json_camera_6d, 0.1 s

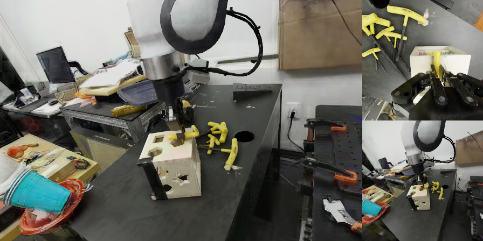R 0 35 526, 21 86 47, -10 50 -86, 13. Camera 440, -22 -85 -47
{"arm": {"position": [0.000, 0.035, 0.526], "rotation": [0.972, -0.138, -0.191, -0.098, 0.499, -0.861], "gripper": 0.013}}

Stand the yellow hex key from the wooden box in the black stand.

{"arm": {"position": [-0.013, 0.005, 0.504], "rotation": [0.971, -0.143, -0.194, -0.099, 0.498, -0.862], "gripper": 0.000}}
